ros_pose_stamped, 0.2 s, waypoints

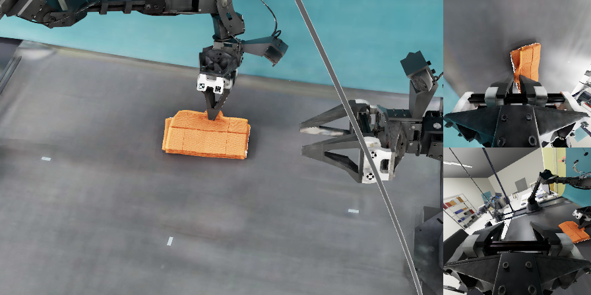R -42 -190 287, -14 99 -2, 92 13 -36, 66. L 235 5 38, -41 0 -91, -91 0 41, 8. Camera -748 -206 1027, 66 13 -74, 20 -98 0
right_pose: {position: {x: -0.0417, y: -0.1900, z: 0.2873}, orientation: {x: -0.559, y: -0.445, z: -0.353, w: 0.603}}
right_gripper: {position: 0.0660}
left_pose: {position: {x: 0.2350, y: 0.0049, z: 0.0376}, orientation: {x: 0.690, y: -0.693, z: -0.149, w: 0.146}}
left_gripper: {position: 0.0080}

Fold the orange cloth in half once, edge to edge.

right_pose: {position: {x: -0.0416, y: -0.1899, z: 0.2873}, orientation: {x: -0.560, y: -0.445, z: -0.352, w: 0.604}}
left_pose: {position: {x: 0.2357, y: 0.0038, z: 0.0359}, orientation: {x: 0.690, y: -0.694, z: -0.148, w: 0.146}}
left_gripper: {position: 0.0000}
